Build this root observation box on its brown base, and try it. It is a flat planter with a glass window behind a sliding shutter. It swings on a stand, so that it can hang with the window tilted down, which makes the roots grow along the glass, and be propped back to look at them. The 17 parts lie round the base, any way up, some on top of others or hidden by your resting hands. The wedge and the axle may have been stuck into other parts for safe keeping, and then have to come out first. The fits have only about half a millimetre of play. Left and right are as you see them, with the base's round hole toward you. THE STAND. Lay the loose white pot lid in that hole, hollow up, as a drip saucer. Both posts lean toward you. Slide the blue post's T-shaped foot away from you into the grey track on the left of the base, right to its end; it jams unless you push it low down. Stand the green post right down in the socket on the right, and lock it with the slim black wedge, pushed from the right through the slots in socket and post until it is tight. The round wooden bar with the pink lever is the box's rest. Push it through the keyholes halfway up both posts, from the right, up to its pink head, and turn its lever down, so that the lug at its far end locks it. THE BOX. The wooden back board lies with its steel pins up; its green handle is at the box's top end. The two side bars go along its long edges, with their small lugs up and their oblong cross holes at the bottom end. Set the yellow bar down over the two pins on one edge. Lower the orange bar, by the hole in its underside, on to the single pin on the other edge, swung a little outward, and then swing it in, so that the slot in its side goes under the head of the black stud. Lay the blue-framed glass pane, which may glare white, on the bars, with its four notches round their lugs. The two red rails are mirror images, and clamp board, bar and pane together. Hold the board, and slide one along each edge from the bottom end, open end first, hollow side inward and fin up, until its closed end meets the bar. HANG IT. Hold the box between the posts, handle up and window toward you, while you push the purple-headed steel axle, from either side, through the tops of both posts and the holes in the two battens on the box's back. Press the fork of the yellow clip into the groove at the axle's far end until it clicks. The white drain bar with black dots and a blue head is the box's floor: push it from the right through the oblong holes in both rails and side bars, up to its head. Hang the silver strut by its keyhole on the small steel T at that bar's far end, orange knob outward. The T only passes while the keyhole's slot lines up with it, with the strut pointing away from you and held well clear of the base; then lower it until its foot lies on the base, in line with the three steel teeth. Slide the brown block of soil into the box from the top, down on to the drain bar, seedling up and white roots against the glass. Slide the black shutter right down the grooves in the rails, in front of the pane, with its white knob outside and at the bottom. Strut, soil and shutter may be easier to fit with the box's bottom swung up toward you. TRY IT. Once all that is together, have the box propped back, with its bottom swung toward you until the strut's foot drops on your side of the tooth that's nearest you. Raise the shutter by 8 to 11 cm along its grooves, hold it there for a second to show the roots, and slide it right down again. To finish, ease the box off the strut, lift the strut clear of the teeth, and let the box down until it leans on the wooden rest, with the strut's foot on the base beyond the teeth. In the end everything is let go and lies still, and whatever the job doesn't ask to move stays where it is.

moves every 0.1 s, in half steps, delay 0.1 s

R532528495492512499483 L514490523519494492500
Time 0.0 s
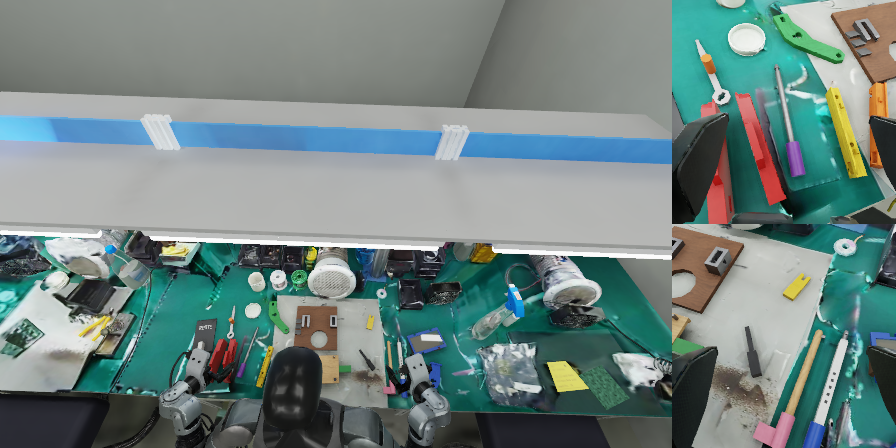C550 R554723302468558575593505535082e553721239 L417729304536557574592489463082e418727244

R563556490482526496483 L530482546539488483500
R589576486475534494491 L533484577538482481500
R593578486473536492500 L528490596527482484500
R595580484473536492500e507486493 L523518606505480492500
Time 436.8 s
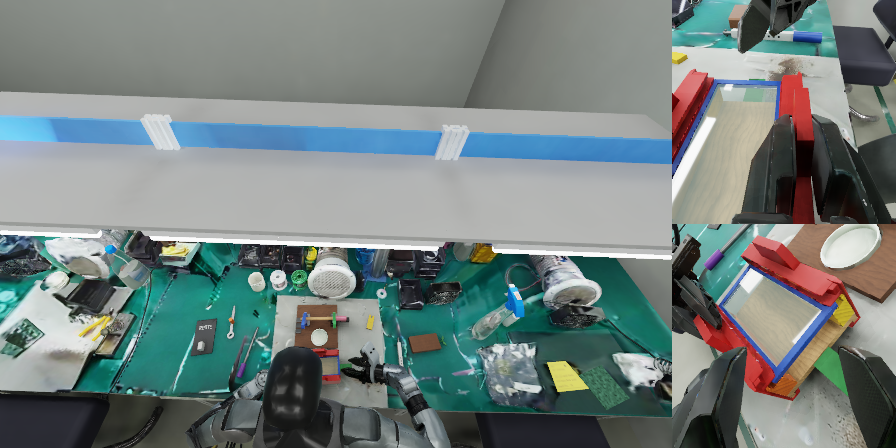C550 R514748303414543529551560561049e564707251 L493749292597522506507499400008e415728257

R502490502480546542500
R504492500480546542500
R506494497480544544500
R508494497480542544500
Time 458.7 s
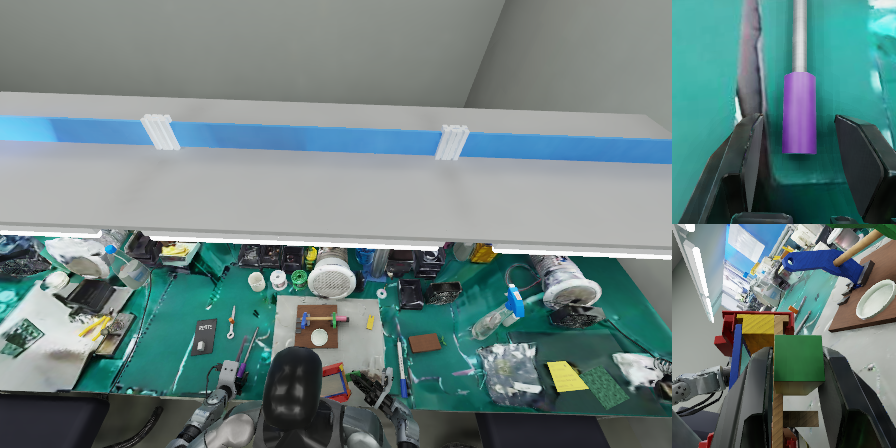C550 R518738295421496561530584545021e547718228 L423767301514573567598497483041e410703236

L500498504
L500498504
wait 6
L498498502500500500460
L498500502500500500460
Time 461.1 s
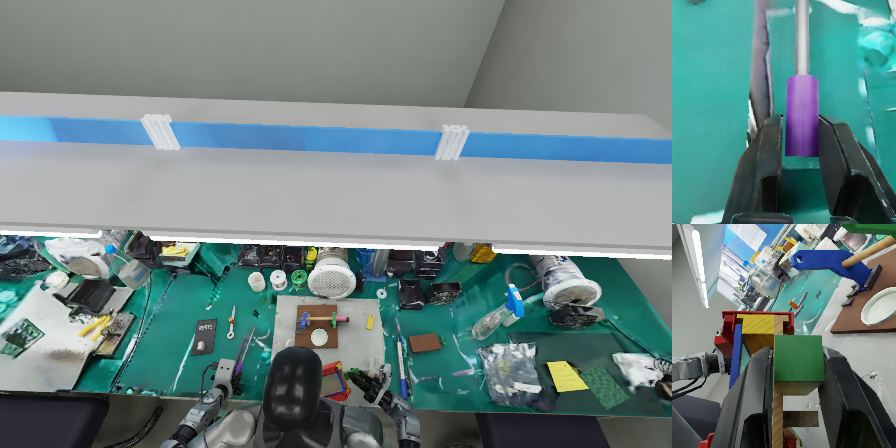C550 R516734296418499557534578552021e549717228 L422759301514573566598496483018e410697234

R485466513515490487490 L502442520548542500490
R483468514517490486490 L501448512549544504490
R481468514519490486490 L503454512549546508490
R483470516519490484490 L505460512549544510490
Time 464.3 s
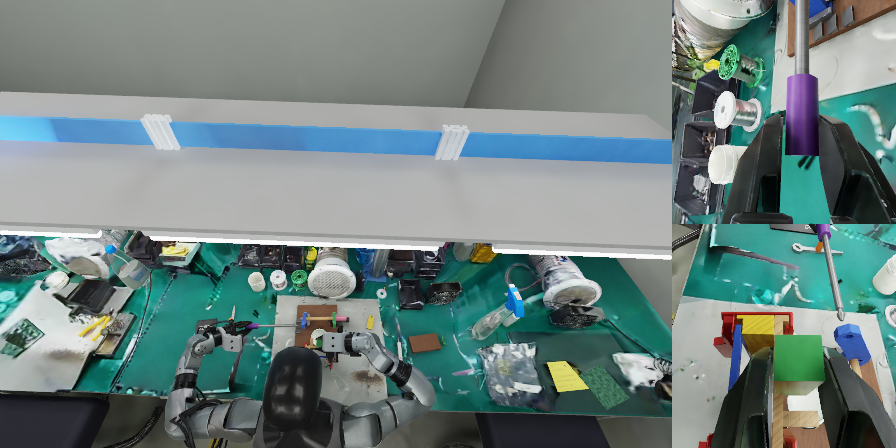C550 R489720313417554513500477597021e561705278 L432737331569551551502570428018e406713263

R493490533521500490490 L500496502
R496490528516504497490 L500496502
R500488526512506501490 L500496502
R500482526512506503490 L500496502
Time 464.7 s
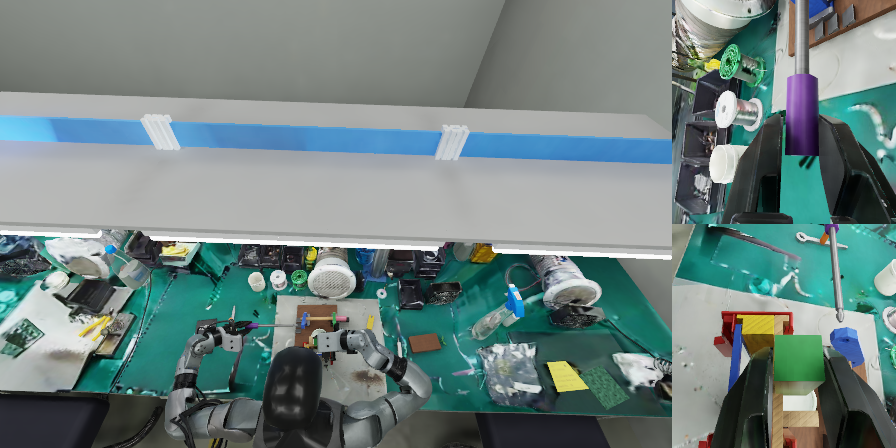C550 R488720314420559512495473596021e559704282 L432737331569551551502570428018e406713263

R500482526512506503490
R500480526512506503490 L500496502
R500480526514506503490
R500480526514506503490
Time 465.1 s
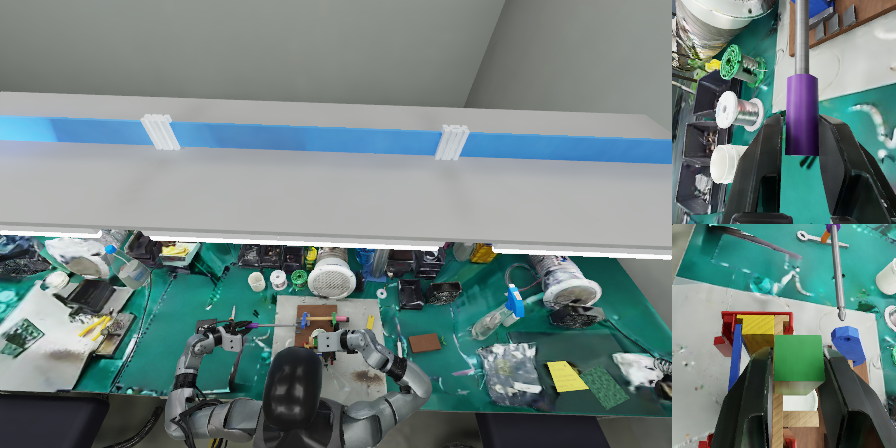C550 R488721314420559512495473596021e559704282 L432736331569551552502570429018e406713263

R498480524514506503490
R498480524514506503490
R500480526514506503490
R500480526512506503490
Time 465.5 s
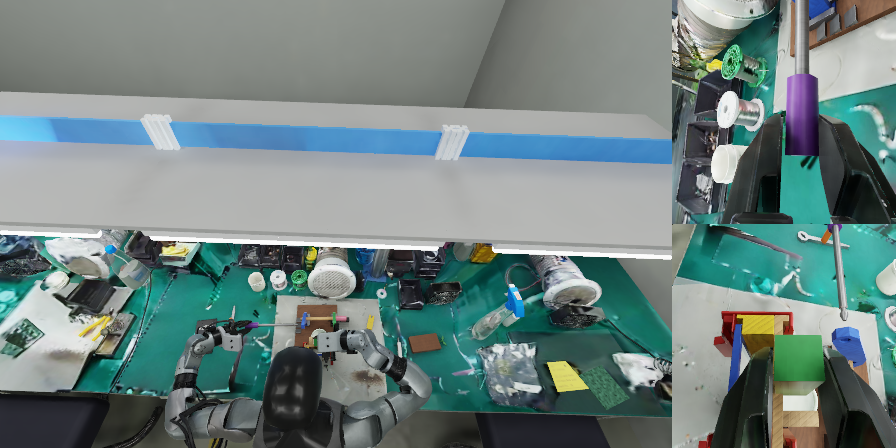C550 R488721314420559512494473596021e559704282 L432736331569551552502570429018e406713263

R500480526512506503490
R500480522515508513490
R500478518516508523490
R497474516518506525490
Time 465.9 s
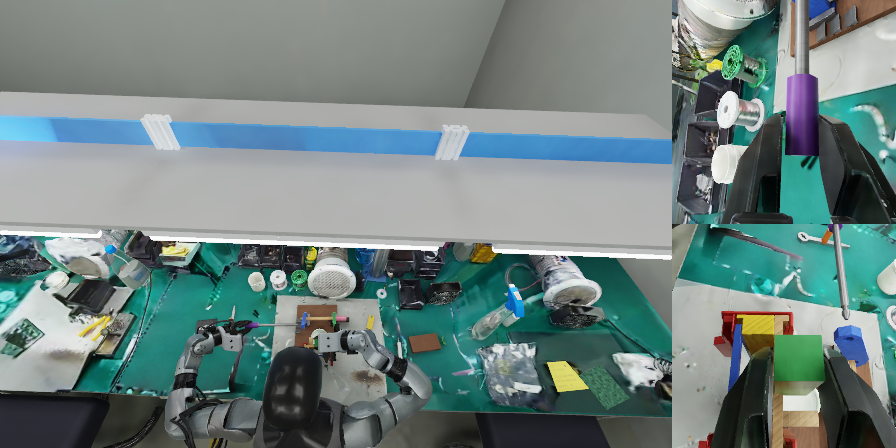C550 R488722313419557512496475597021e560705281 L432736331569551552502570429018e406713263

R498468520520506524490
R498470518520506522490
R500474518518506523490
R498474520518506519490
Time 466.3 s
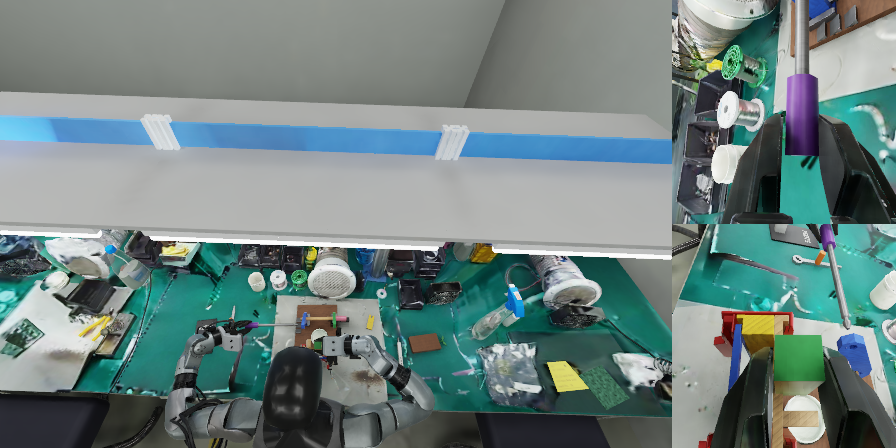C550 R488721312413547513500473596021e561709275 L432736331569551552502570429018e406713263

R500474518518506519490
R499476516516506521490
R501476516516506523490
R499476516516506521490
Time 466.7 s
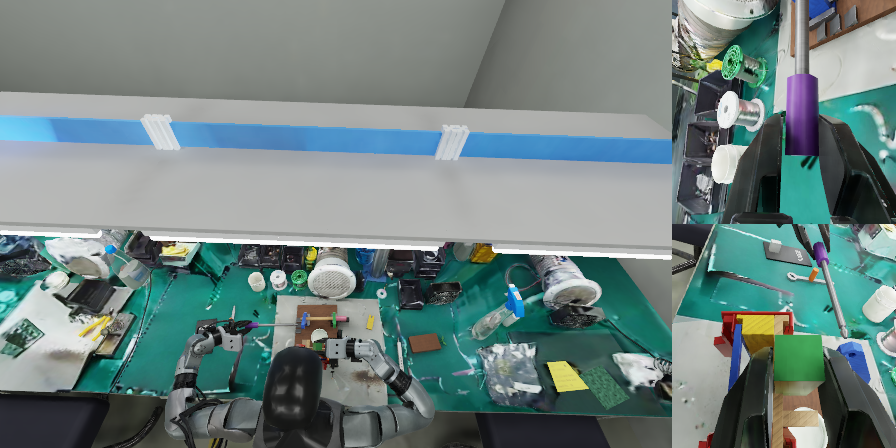C550 R488721311408537514504472596021e561712270 L432736331569551552502570429018e406713263

R501478514516506519490
R501478512516506519490
R501478510516506521490
R501478512514504519490
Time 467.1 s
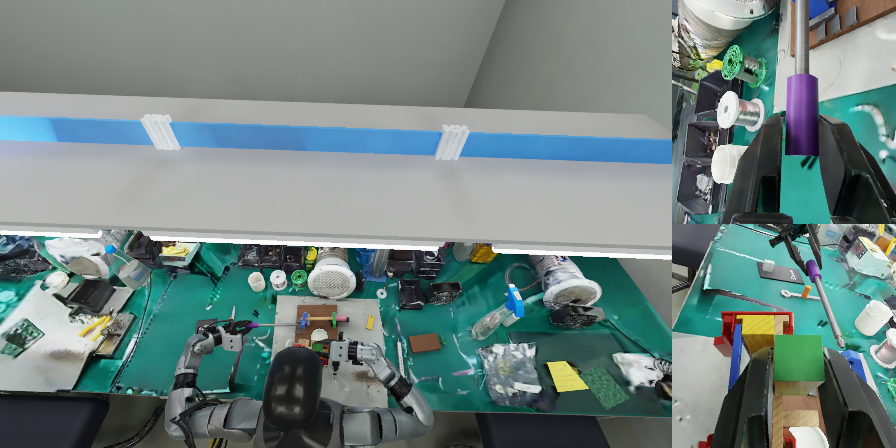C550 R488720310405527516508471595021e560715266 L432736331569551552502570429018e406713263

R501480512513504513490
R501482516513506507490
R501484516510506505490
R499482516510506503490
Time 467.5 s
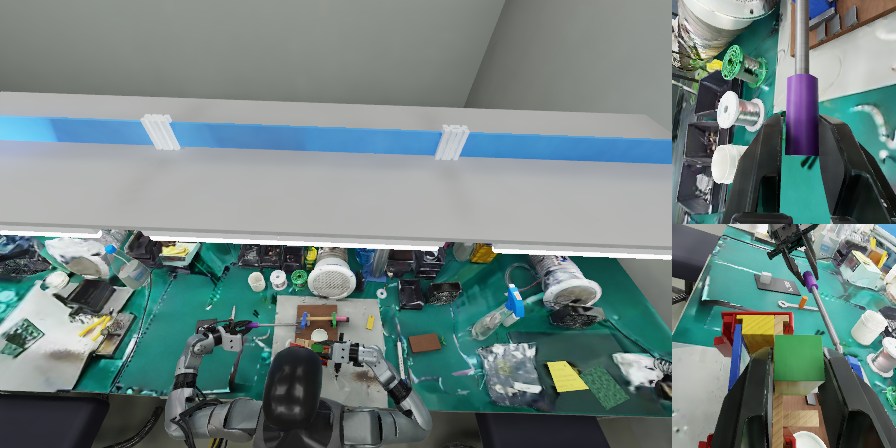C550 R488720310404522516509470595021e560717264 L432736331569551552502570429018e406713263

R499482516510506503490e503492506
R499482516510506503490
R499482512510504505490
R497480510509502507490
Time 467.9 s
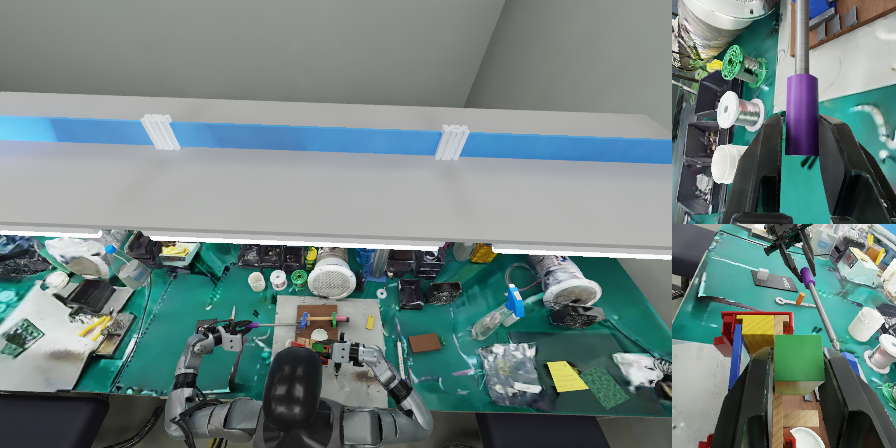C550 R489720310404523517510470595021e560716264 L432736331569551552502570429018e406713263

R499482512508504505490
R499484514508504505490
R497482512508504505490
R497482512508504505490
R499484512508504503490
R499484512508504503490
R497482512508504503490
R497482512508504505490
R497482512508504505490
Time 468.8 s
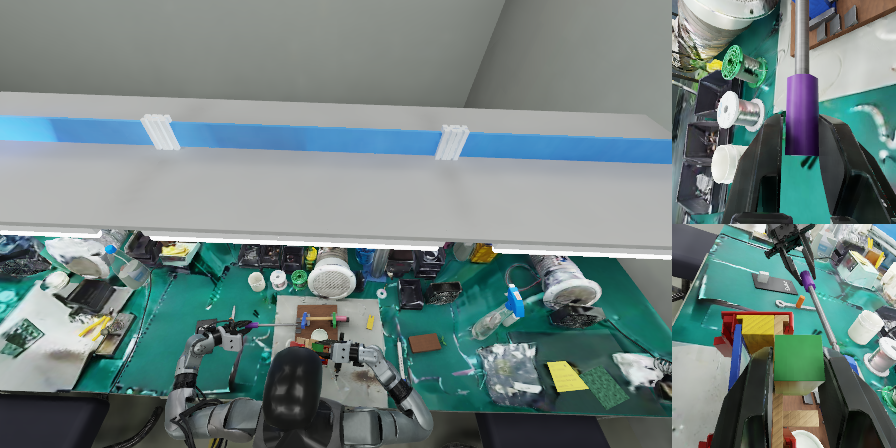C550 R488720310404522517510469595021e560716264 L432736331569551552502570429018e406713263

R499482512508504505490
R499482512508504505490
R499482512508504505490
R499484512508504505490
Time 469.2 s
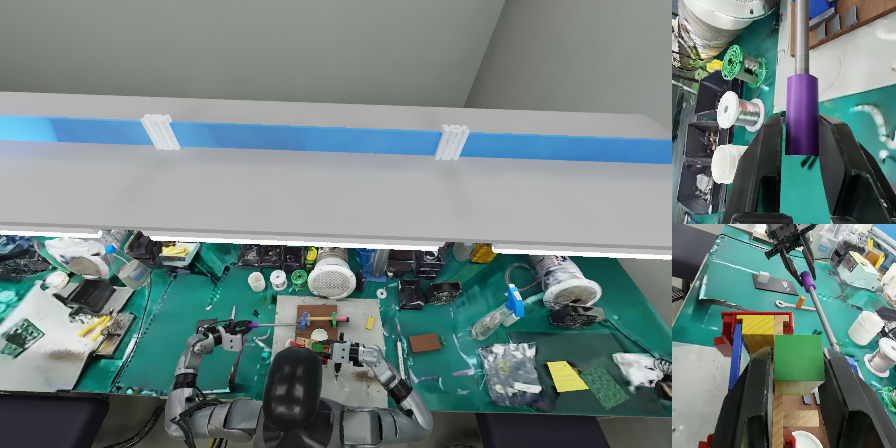C550 R488720310404522517509469595021e560716264 L432736331569551552502570429018e406713263

R499484514508504503490
R499486512506504503490
R499488510506504503490
R499488510506504501490
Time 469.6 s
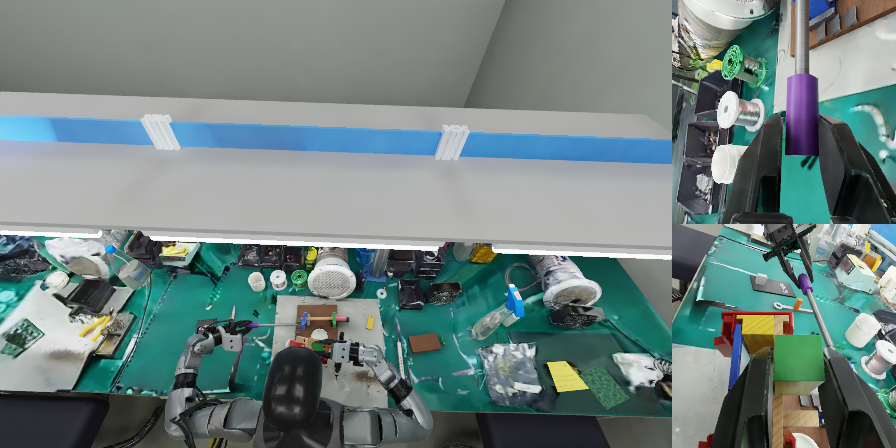C550 R488719310404521517510468594021e560716264 L432736331569551552502570429018e406713263

R499488510506504501490
R499490508504502502490
R499488508506502503490
R499488508506502503490
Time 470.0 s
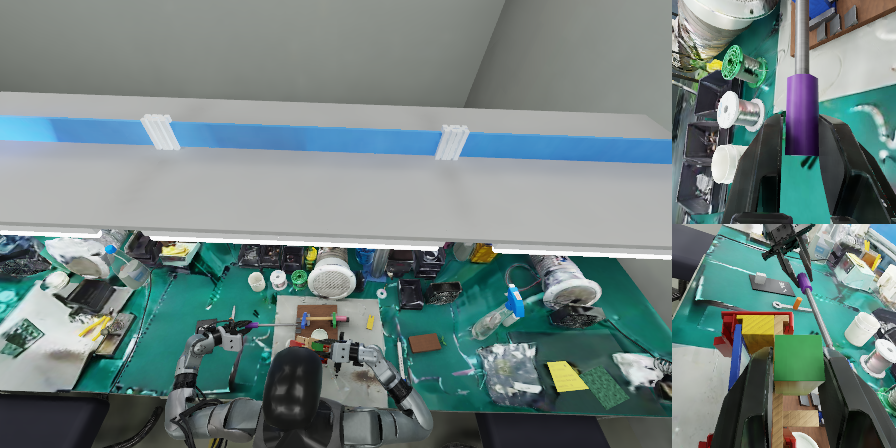C550 R488719310404521518510468594021e560716264 L432736331569551552502570429018e406713263

R499488510506502503490
R499488508506502503490
R499488508506502503490
R499488508506502501490
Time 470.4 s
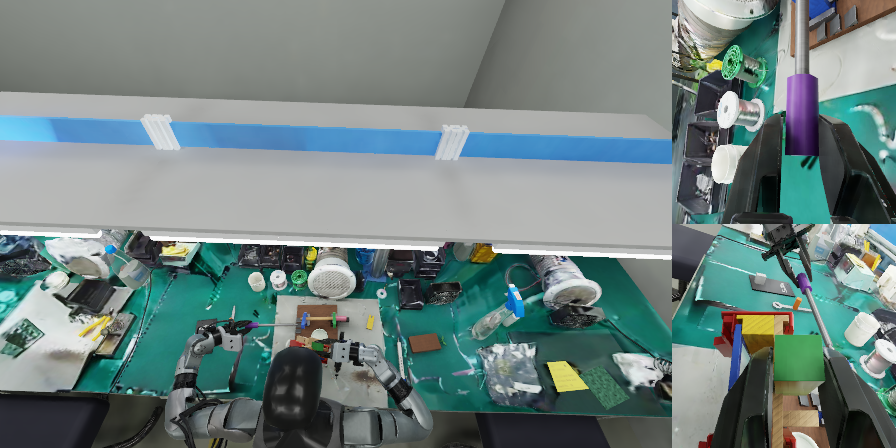C550 R488719311404521518510468594021e560716265 L432736331569551552502570429018e406713263

R499490508504504502490
R499490508504504502490
R499488508506502503490
R499488508506502503490
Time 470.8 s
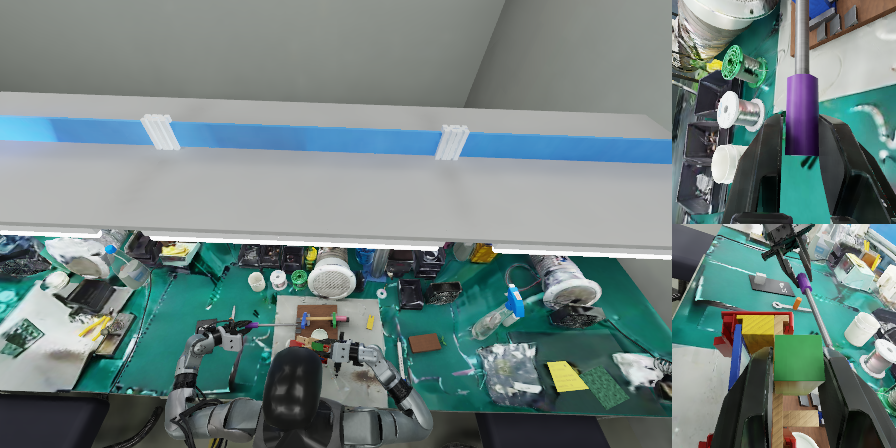C550 R488719311404521518510468594021e560716265 L432736331569551552502570429018e406713263

R499488508506502503490
R499490508506502501490
R499490508506502501490
R499490508506502501490
